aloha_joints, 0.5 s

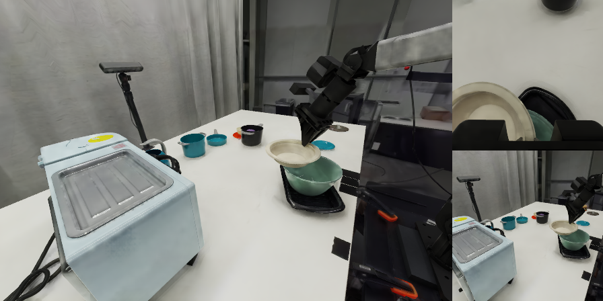R joints -26 89 78 -48 -8 2, 328 -133 147, 51 -10 -86, -39 -91 -13, 13. Camera 265 423 388, 50 -73 -46, -84 -54 -5
[-0.452, 1.557, 1.360, -0.846, -0.133, 0.028, 0.18]

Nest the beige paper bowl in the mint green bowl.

[-0.586, 1.413, 1.195, -0.843, -0.193, -0.150, 0.15]
